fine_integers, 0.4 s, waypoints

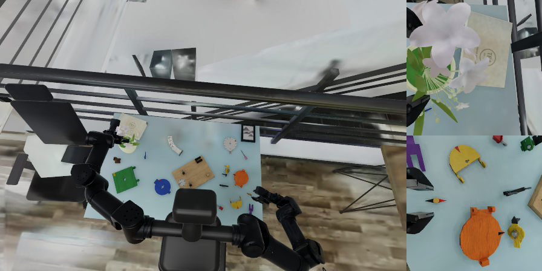R 210 -391 56, 17 47 -87, 94 -34 0, 35. L 498 552 163, 33 -5 -94, -15 -99 0, 83. Camera 72 -22 1427, 37 1 -93, 8 -100 2
21034,-39051,5580,-22732,-15948,-6031,3489,49781,55153,16283,30598,-2250,5338,8318

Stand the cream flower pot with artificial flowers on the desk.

21045,-39036,5576,-22824,-15854,-6083,3519,49932,54983,13751,30612,-2222,5397,4256
